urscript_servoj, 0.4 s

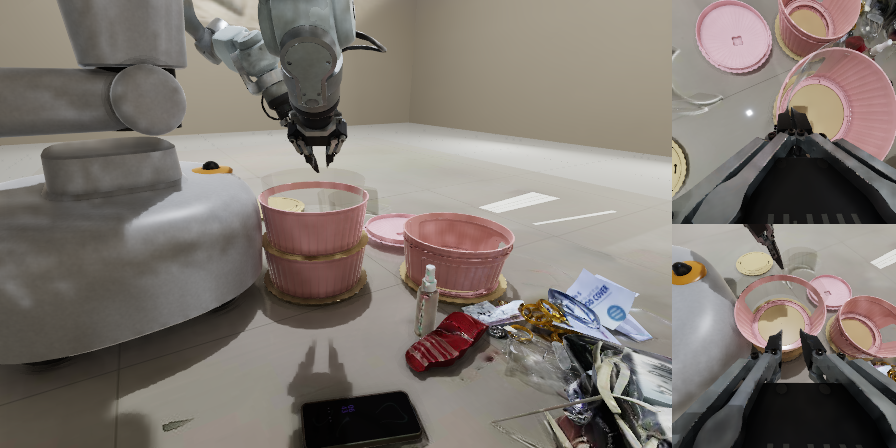R joints -49 -14 -50 113 43 29 -10, 219 -312 312, 42 61 -67, 83 -56 1, 23. L joints 5 -67 69 -109 -107 19 -61, 333 -110 250, 30 -34 -89, -54 -83 13, 2. Camera -122 -864 445, 52 77 -36, 83 -56 0
servoj([-0.8551, -0.2449, -0.8738, 1.9763, 0.7592, 0.5114, -0.1806]) # right
rq_move(192) # right
servoj([0.0924, -1.1682, 1.2006, -1.8996, -1.8721, 0.3323, -1.0565]) # left
rq_move(248) # left

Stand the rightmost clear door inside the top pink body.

rq_move(189) # right
servoj([0.1126, -1.1753, 1.2210, -1.8552, -1.8320, 0.3201, -1.0157]) # left
rq_move(255) # left
